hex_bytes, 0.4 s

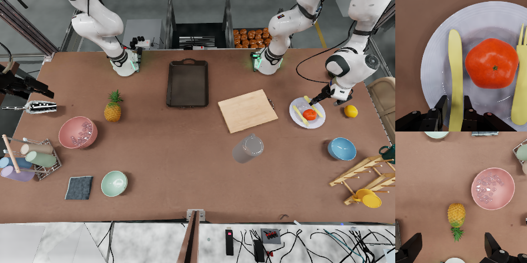R -584 475 305, 0 99 11, -100 0 -3, 89. L 725 871 494, -1 100 1, -90 -1 -43, 27. Camera 930, -2 94 33, 100 2 0

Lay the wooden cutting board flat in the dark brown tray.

80080080080080080000280D7FF7FB8037FA800956
